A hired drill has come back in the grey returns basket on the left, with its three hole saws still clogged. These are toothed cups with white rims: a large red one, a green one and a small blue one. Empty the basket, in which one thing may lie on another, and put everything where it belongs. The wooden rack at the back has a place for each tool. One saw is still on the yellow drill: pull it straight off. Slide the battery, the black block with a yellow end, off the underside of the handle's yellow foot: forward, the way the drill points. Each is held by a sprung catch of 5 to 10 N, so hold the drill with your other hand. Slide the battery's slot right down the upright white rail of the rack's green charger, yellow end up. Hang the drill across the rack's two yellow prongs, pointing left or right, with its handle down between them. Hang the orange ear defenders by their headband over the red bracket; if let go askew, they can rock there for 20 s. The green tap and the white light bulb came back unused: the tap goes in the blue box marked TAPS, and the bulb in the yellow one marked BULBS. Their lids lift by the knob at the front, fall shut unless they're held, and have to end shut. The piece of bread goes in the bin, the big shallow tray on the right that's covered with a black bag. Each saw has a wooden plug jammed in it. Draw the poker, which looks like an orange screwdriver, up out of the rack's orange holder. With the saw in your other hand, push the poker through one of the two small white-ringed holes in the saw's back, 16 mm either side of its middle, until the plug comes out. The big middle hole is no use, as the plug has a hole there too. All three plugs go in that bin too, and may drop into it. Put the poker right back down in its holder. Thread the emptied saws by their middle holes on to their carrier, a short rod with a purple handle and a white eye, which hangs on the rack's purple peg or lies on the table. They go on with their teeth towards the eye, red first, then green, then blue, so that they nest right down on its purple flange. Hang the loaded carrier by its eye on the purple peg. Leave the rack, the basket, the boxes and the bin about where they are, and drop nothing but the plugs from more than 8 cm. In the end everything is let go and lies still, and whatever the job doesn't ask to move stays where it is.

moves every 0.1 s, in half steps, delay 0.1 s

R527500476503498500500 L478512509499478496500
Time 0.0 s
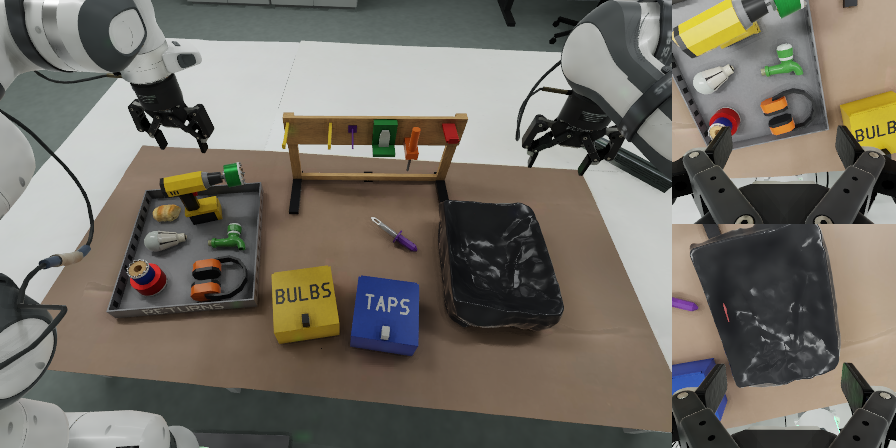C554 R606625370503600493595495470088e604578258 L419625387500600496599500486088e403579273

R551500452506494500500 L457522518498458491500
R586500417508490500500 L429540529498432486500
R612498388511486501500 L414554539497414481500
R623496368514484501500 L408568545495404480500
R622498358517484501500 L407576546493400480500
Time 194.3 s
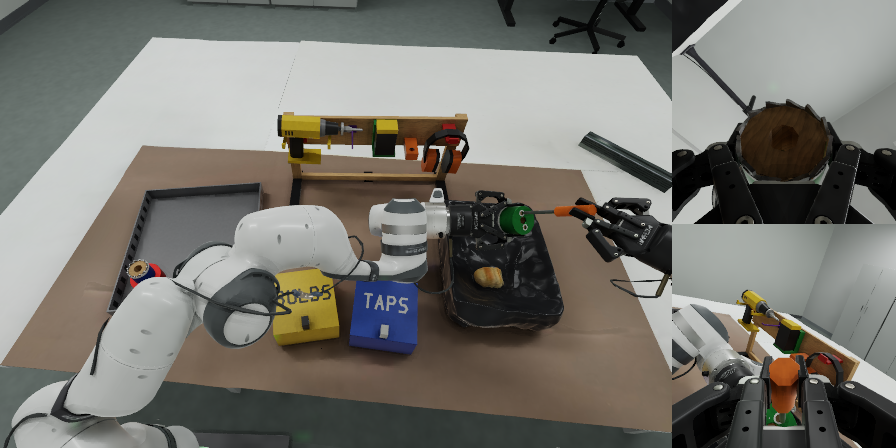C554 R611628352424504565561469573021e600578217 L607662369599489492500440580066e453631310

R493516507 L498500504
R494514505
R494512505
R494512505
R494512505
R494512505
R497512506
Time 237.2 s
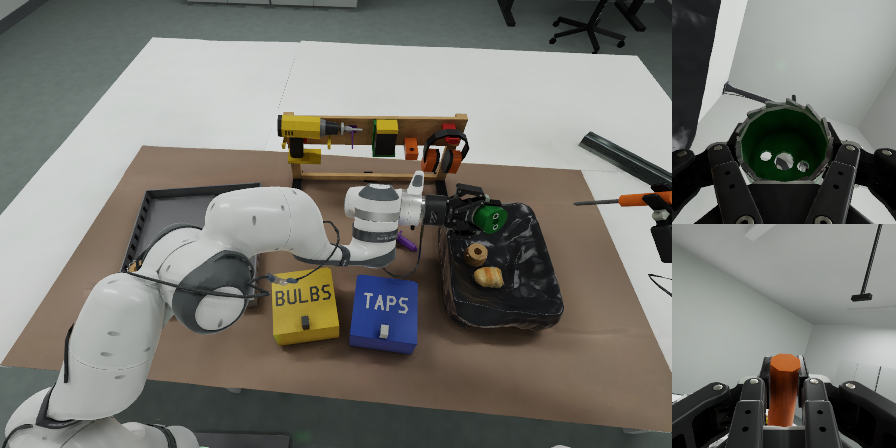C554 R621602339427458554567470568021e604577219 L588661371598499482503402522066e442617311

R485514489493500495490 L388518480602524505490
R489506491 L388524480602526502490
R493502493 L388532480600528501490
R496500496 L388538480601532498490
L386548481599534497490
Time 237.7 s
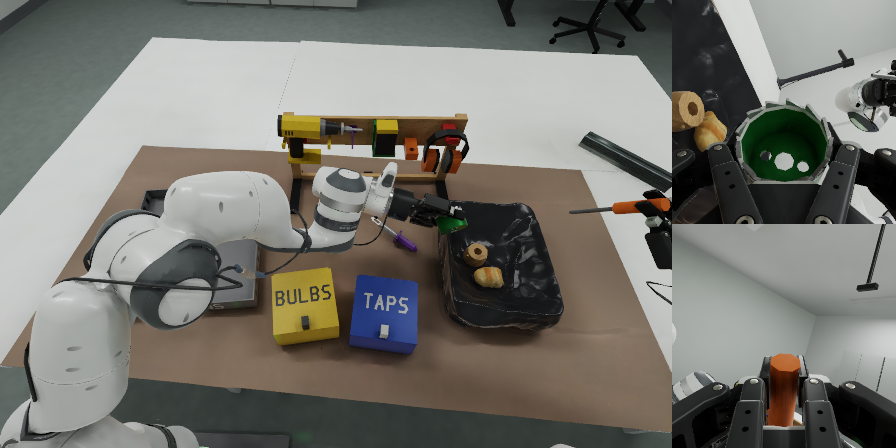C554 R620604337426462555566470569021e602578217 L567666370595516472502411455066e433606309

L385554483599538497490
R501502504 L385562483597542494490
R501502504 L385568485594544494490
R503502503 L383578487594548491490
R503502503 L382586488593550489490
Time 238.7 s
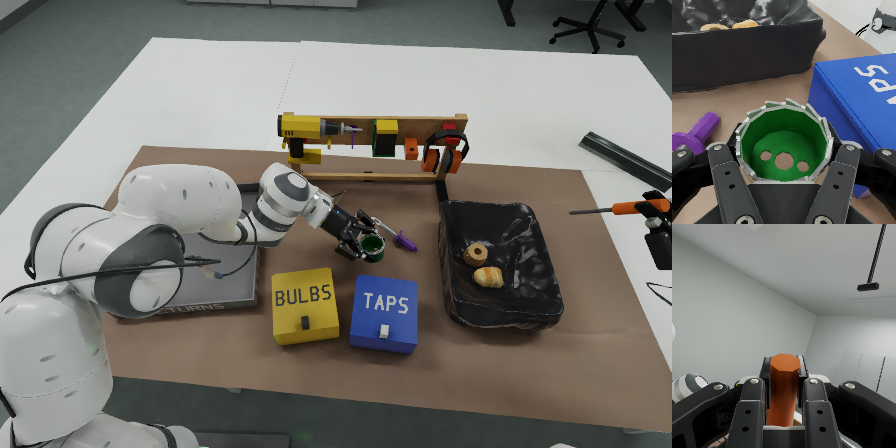C554 R619604337426462555566470569021e601578217 L524698366580544460456498410066e422601309

R503500503 L510586502507510499490
R503500503 L515574508504506502490
R503500503 L518562514
R503500503 L520544517e508538530
R503500503 L523532520e508532527
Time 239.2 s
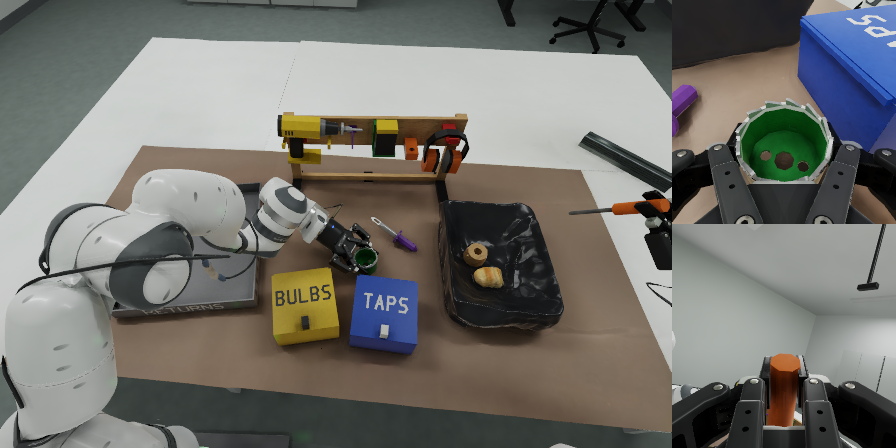C554 R619604337426462555566471569021e601578217 L522709364579544458454499411066e422604312

L523522520
L522516521
R501496501 L519514521
R501496501 L519512521
R501496501 L519512521
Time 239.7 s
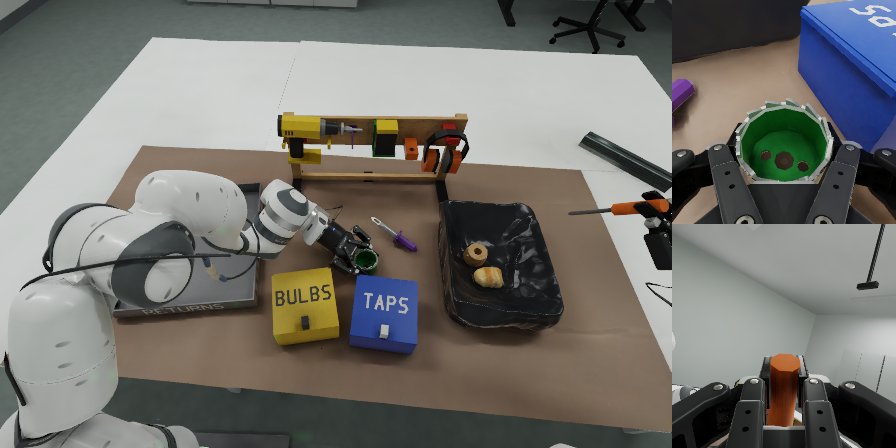C554 R620604337426462555566471569021e602578217 L523710364579545458453500412066e423605313

L519510521
L516506518
L512502513
L504500507
hold
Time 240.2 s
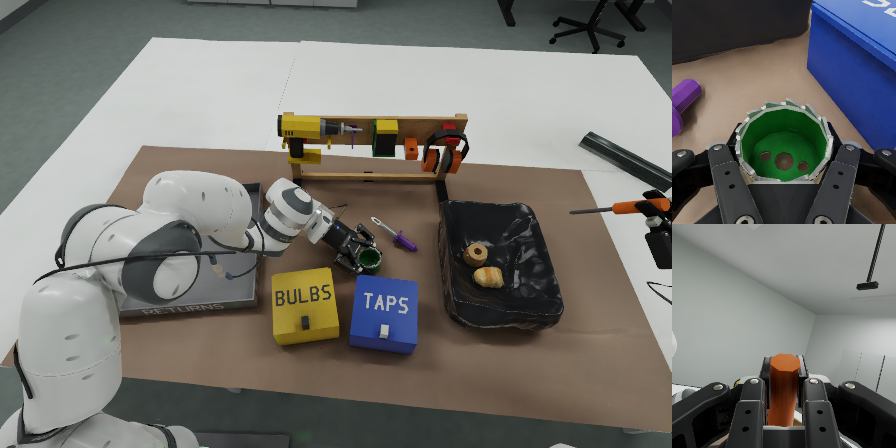C554 R620604337426462555566471569021e602578217 L526712367579545458452502412066e423608315

L497500497
L496500496
L496500496
L496500496
L496500496
L496500496
L496500496
L496498496
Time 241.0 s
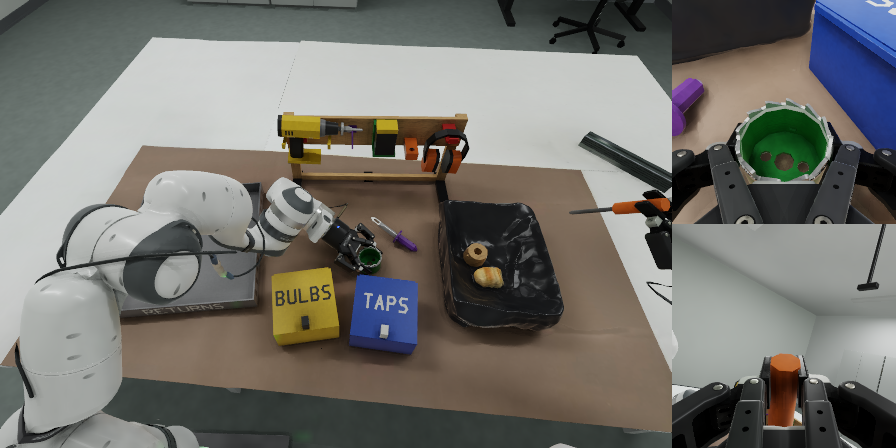C554 R620604337426462555566470569021e602578217 L526712367579545458453501412066e423608315

L496498496
L496498496
L496498496
L496498496
L496498496
L496498496
L497498497
L497498497
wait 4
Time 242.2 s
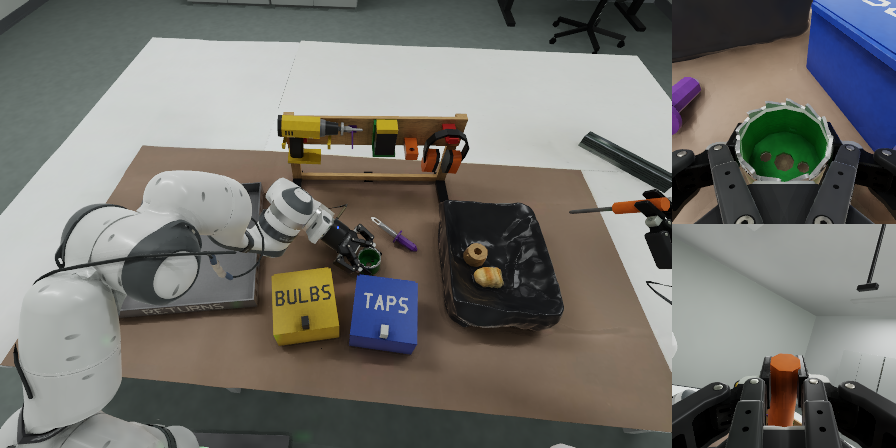C554 R620604337426461555566470569021e602578217 L525712366579545458453501412066e423608315

hold
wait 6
L501498501501500499522
L503498500501500499522
L503500500501500499522
L503500500500500497515
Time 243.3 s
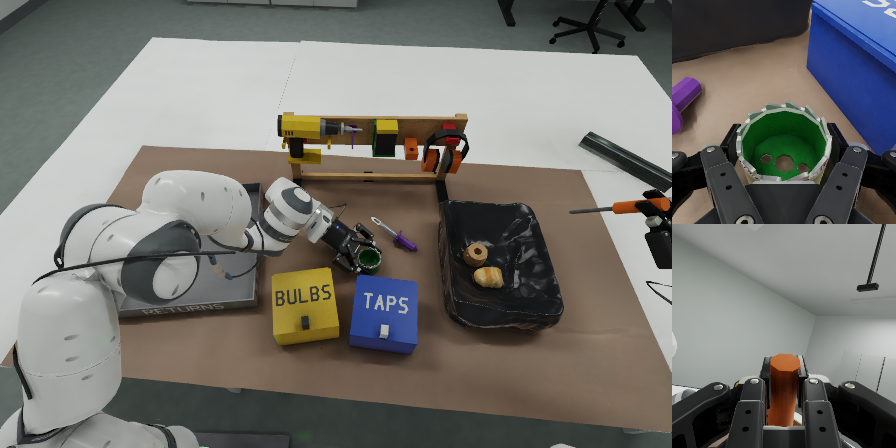C554 R620604337426461555566470569021e602578217 L525711367579545458453501412086e423608315

hold
hold
hold
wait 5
L488492508
L474484516
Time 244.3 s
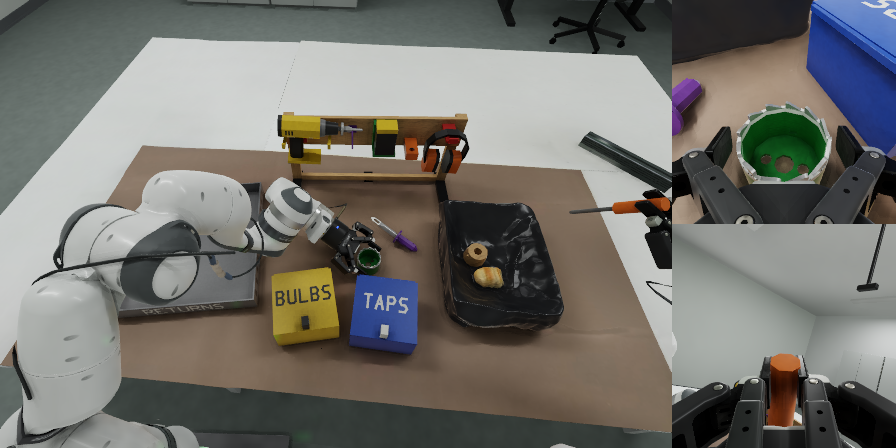C554 R620604337426461555566470569021e602578217 L525711366579545458453501412088e423607315

L452466527
L436448536
L430422539
L432404535
L422396524496498514490
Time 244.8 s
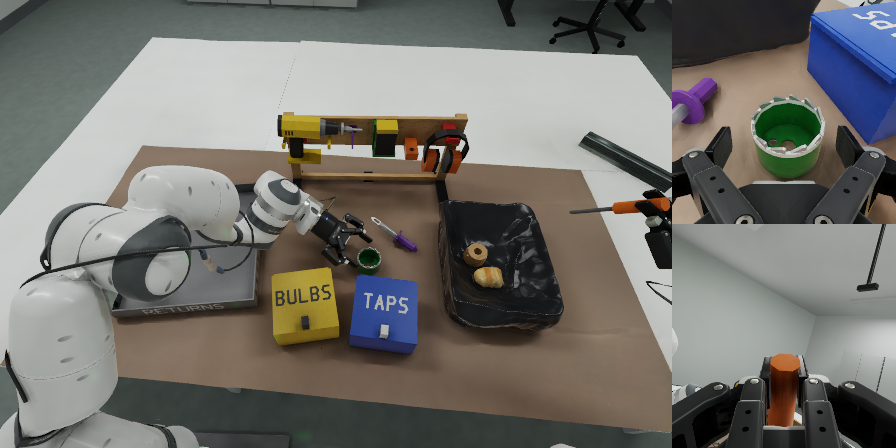C554 R620604337426461555566470569021e602578217 L517703372581542459454503411088e419604313

L413394514487494525490
L380410501472482544491
L349428488460472557500
L324446478451464568500
L313454472447460572500
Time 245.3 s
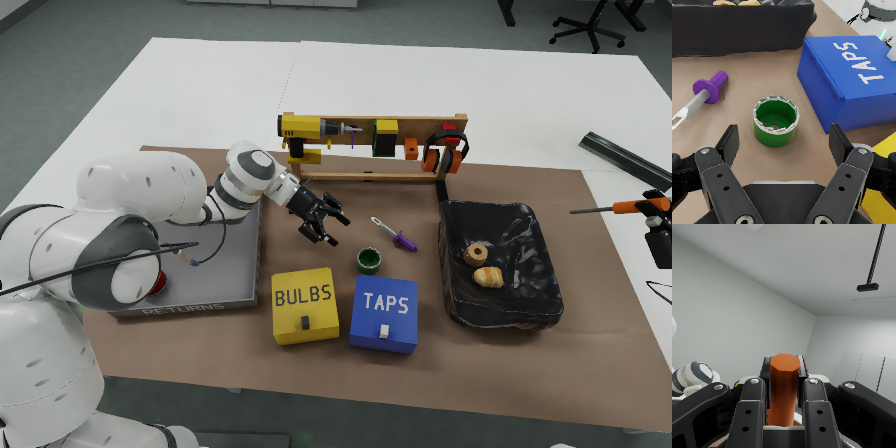C554 R620604337426461555566470569021e602578217 L497687376575553460466479409078e413595304

L312460470444458575500
L313464472444456575500
L314470473444456578500
L316476475444456578500
L316482478444454578500
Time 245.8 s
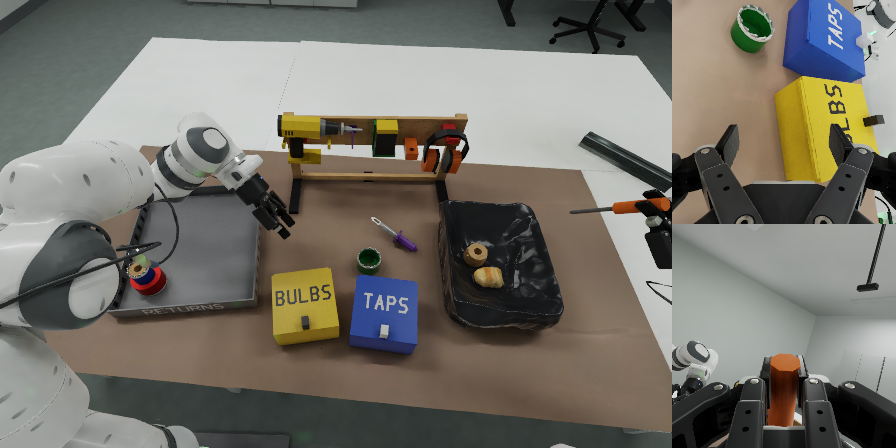C554 R620604337426461555566470569021e602578217 L463681372558568455507440420078e407587295

L317486485444454578500
L315492489444454578500
L315496492443456581500
L315506497443456581500
L317518503441456580500
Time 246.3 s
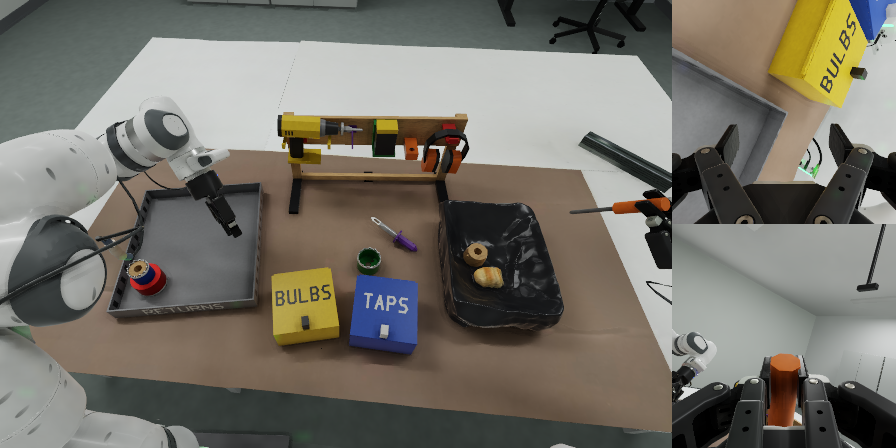C554 R620604337426461555566470569021e602578217 L429678367540572443556432453078e402588296

L316530507441456580500
L314538509439456582500
L314542512439458582500
L313544510439458582500e460600611
L318544510442460579500e456610610
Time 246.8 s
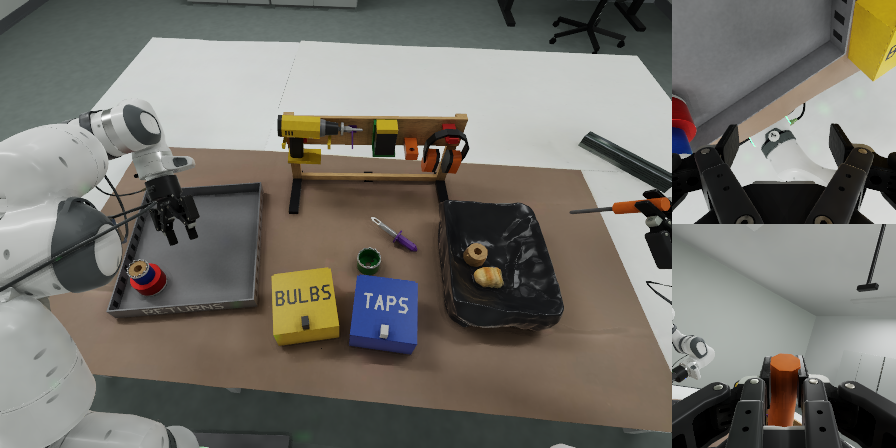C554 R620604337426461555566470569021e602578217 L396683364527562427590456496078e398597308

L321544510444460578500
L346538512451466568500
L371532512459474559500
L413520514472486544500
L448508514483494532500
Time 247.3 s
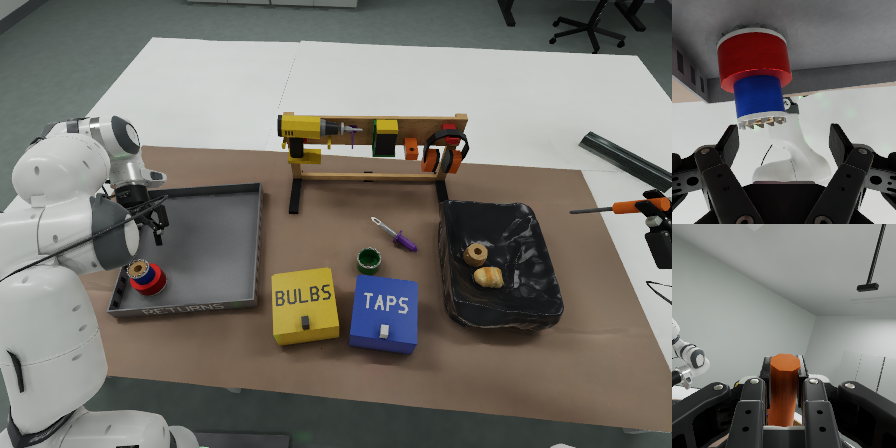C554 R620604337426461555566470569021e602578217 L372690363526548416597489523078e391611321

L468500512489498523500
L475494509493500519500
L476494506495500518500
L476496503493500517500
L481500503495500512500
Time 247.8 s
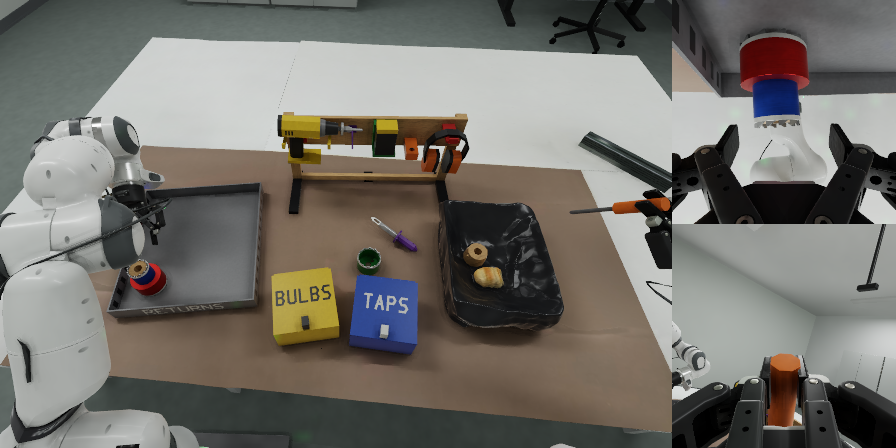C554 R620604337426461555566470569021e602578217 L369689364523548415597496524078e390616324

L487504504497500508500
L491506502
L496504501
hold
hold
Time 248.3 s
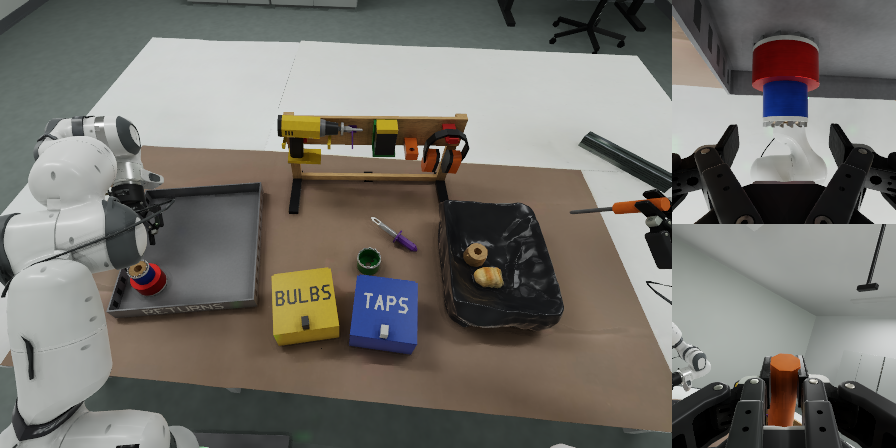C554 R620604337426461555566470569021e602578217 L368690365521547414597500524078e390617324

hold
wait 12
L507508478
L512518460
L519534434
L524544416
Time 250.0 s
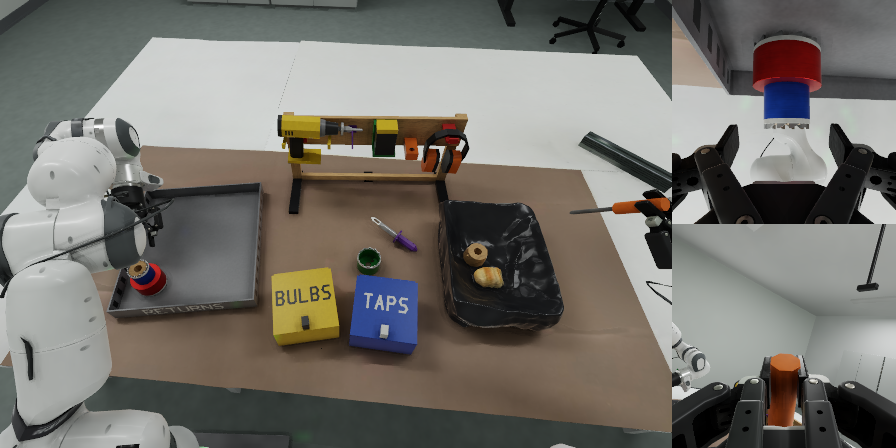C554 R620604337426461555566470569021e602578217 L368692362522547414597500525078e390615323

L529542412
L527534416
L522524432
L515516448
L510510467
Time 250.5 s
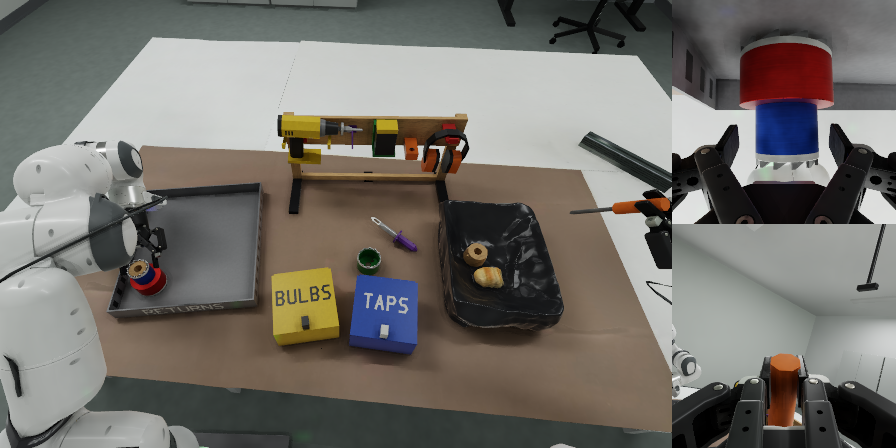C554 R620604337426461555566470569021e602578217 L371698350523546414597498526078e392607318

L507506481
L503504489
L500504494503502506500
L502504496503502506500
L502504496
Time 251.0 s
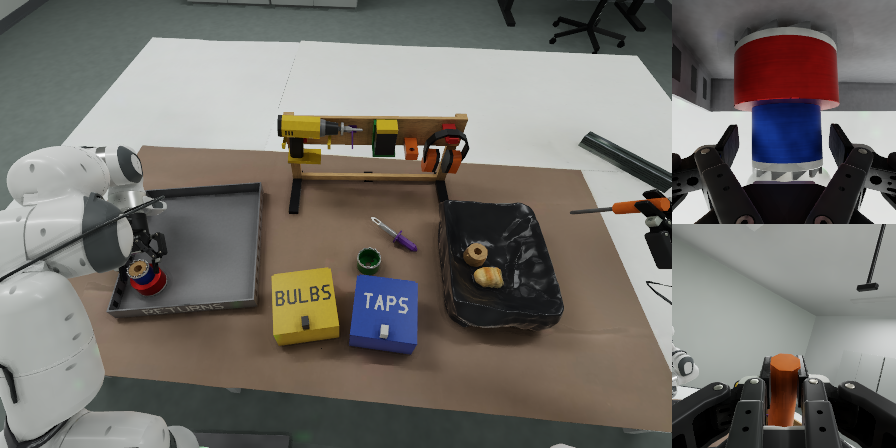C554 R620604337426461555566470569021e602578217 L372699348523546414597498525078e393605316

hold
hold
hold
hold
hold
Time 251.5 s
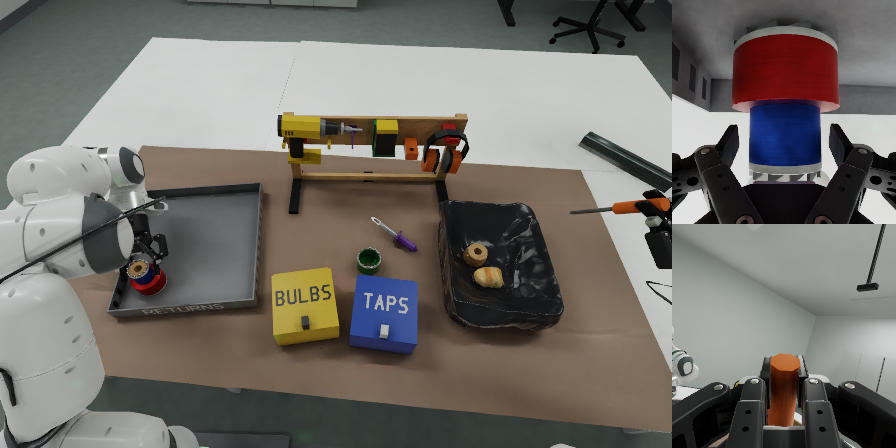C554 R620604337426461555566470569021e602578217 L372699348522547415597500525078e394604315

hold
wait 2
R519560470472482493490 L500500503499500499460
R536622438446464484490 L500500503499500499460
R540608443450466486490 L500500503499500499460
R540562467468478494490 L500500503499500499460
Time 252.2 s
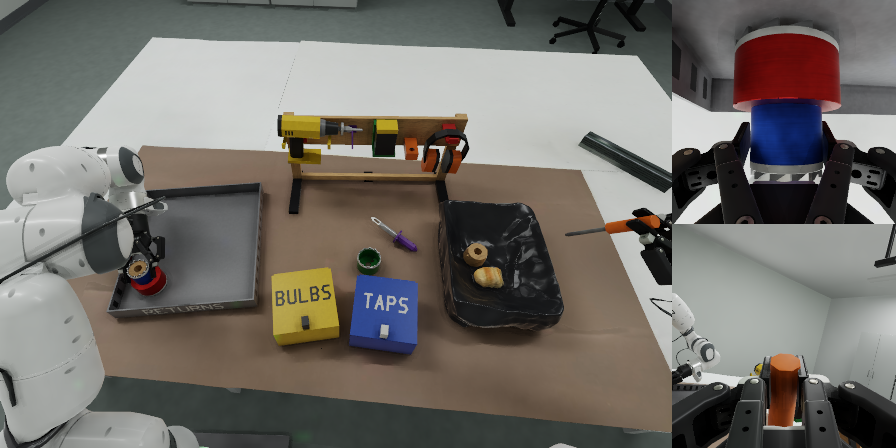C554 R621616331419475552558479579021e604577219 L372699348522547415597500525053e394604315

R526524490482486498490 L500500503499500499460
R510510496489488499490 L500500503499500499460
R506504495490490498490 L500500503499500499460
R503500492493490498490
R506500495493494498490 L500480503
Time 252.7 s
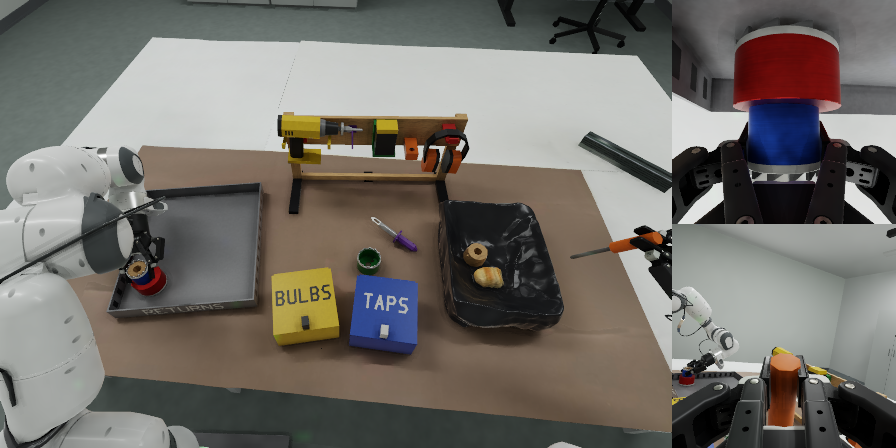C554 R624619330416478550554484583021e606576224 L372699348522547415597500525053e394604315

R506500497 L500460503
R504502499 L501418501
L504384502503502497490
L531378499512508486490
L561386496523514474490
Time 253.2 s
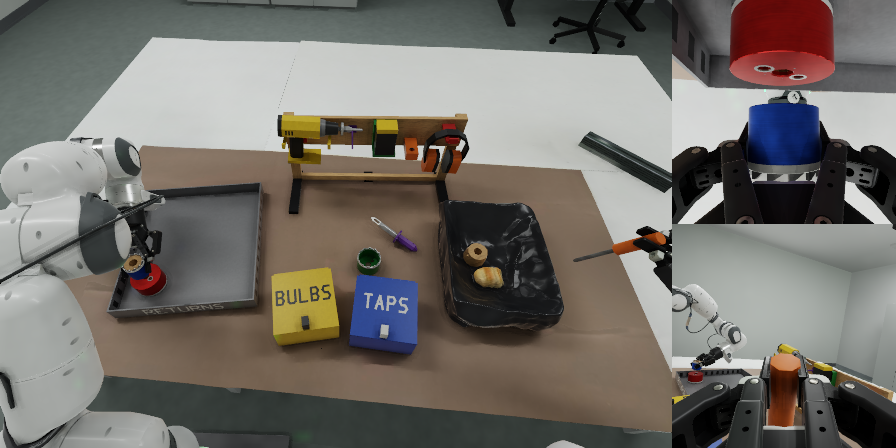C554 R624619330415480549553485584021e607576225 L373688349522546414597499525053e395601312

L615418490535524452490
L661450484544532436490
L688474476548536425490
L697488471551538422490
L696492469551536422490
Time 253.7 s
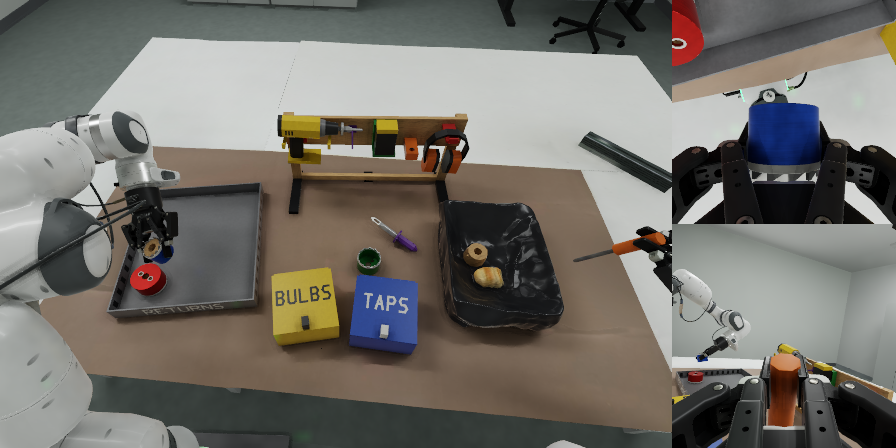C554 R624619330415480549553485584021e607576225 L400677350526557422592460501053e399590299

L694490471552534421490
L693488472552532421490
L690486475552532421490
L688486476552530423490
L688486476552528423490
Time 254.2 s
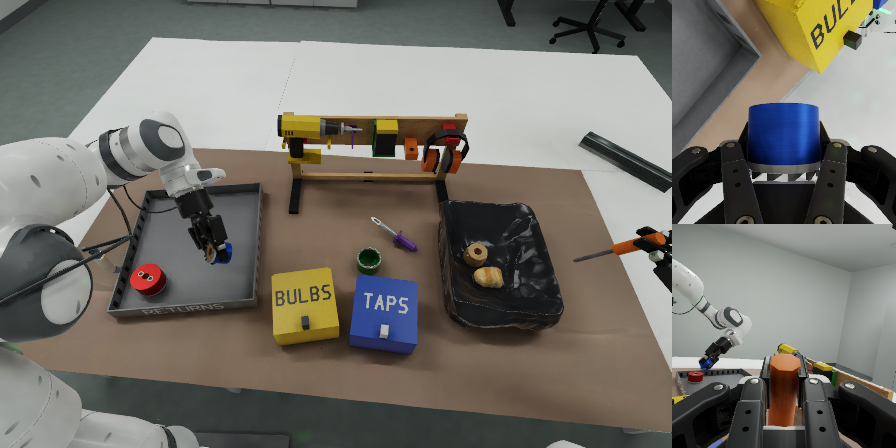C554 R624619330415480549553485584021e607576225 L437675348540563433558426465053e403583287

L688486479551526425490
L687484480552524426490
L686484483551522428490
L685482484549520429490
L685482484548518430490
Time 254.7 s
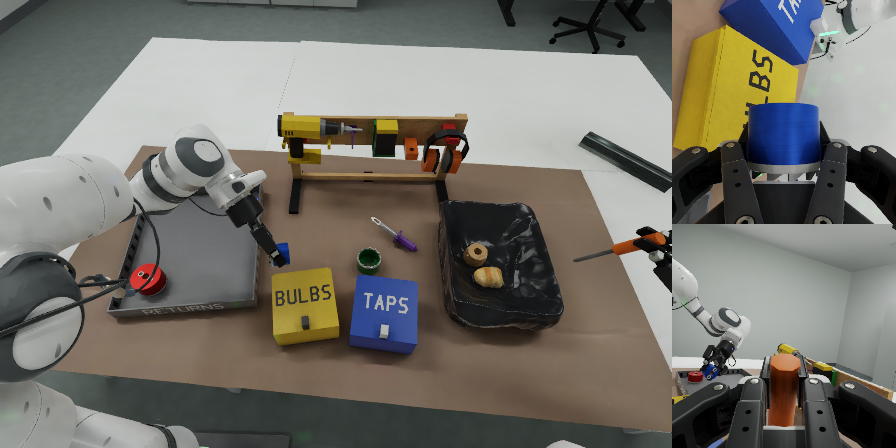C554 R624619330415480549553485584021e607576225 L475673346558558443512424436053e407581281

L683482486549516432490
L683482491547512433490
L683486494544510436490
L684490498542508436490
L688494503540506437490
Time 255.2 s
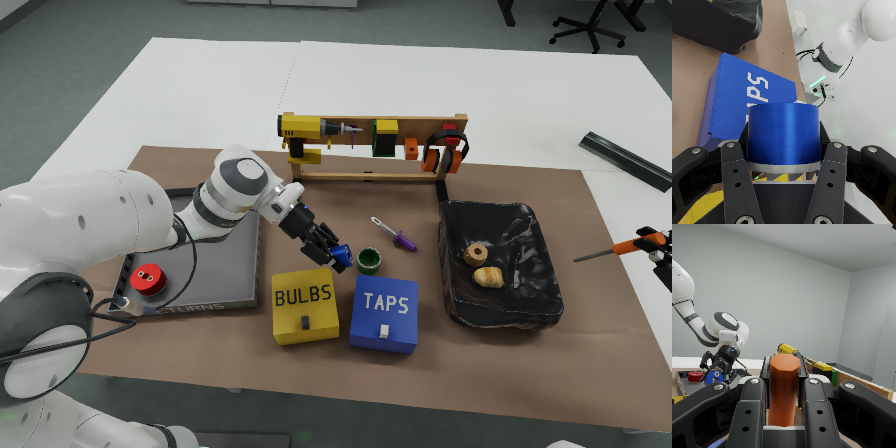C554 R624619330415480549553485584021e607576225 L510669342575544451477448418053e413582282

L691496509537502440490
L695492513537500442490
L699490517536498444490
L700488519534496445490
L701488520534492448490
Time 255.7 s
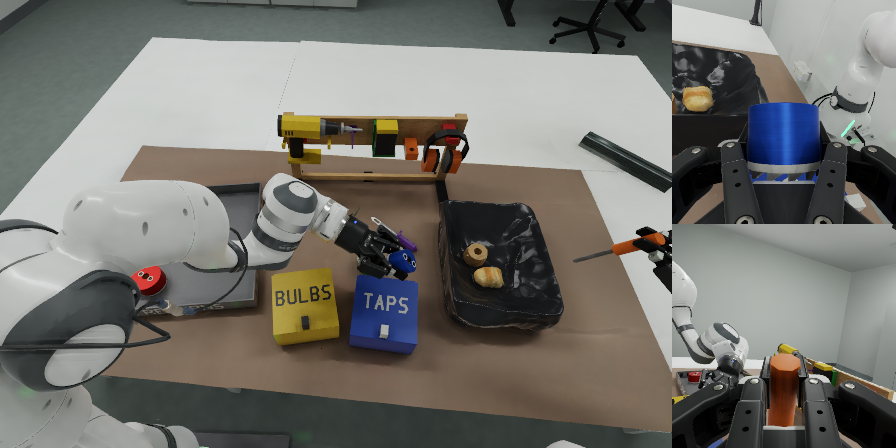C554 R624619330415480549553486584021e607576225 L545667339587525457462479410053e423588289

L701490520532490449490
L703490522531486453490e581588575
L704488521528484456490e587600573
L705486525525482459490
L705484528523480460490
